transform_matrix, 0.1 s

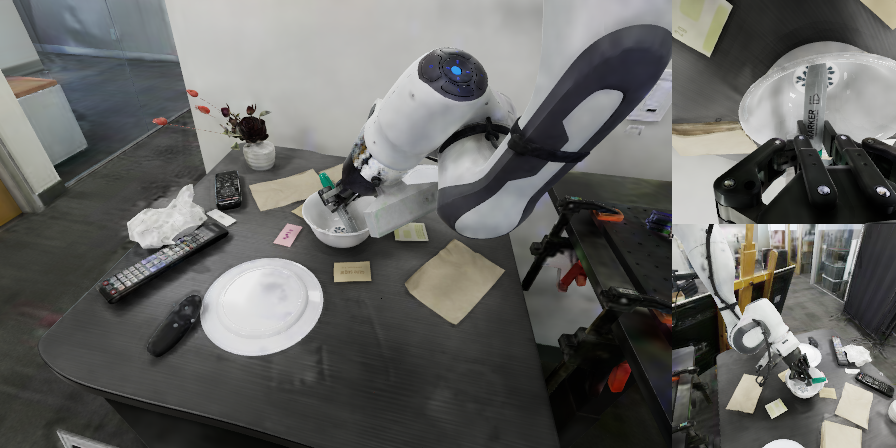R 598 -80 64, 40 -40 -82, 69 72 -2, 20. Camera 503 438 441, 15 -76 -63, -98 -20 2
matrix: -0.604 0.690 0.399 0.598 0.559 0.724 -0.404 -0.080 -0.568 -0.021 -0.823 0.064; gripper: 0.020

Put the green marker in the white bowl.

matrix: -0.586 0.699 0.411 0.605 0.572 0.716 -0.400 -0.081 -0.574 0.001 -0.819 0.054; gripper: 0.000
